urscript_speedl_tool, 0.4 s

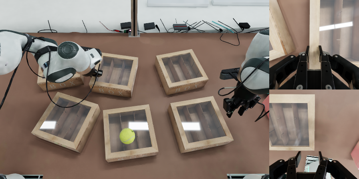R 425 685 288, 5 95 -31, 99 0 16, 50. L -224 785 557, 3 94 35, 99 3 -16, 24. Camera 881, 0 86 51, 100 0 0

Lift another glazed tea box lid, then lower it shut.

speedl(in_tool([0.000, 0.000, 0.000, 0.00, 0.00, 0.00]), a=5) # right
rq_move(112) # right
speedl(in_tool([0.043, 0.002, -0.073, 0.00, 0.02, 0.00]), a=5) # left
rq_move(254) # left
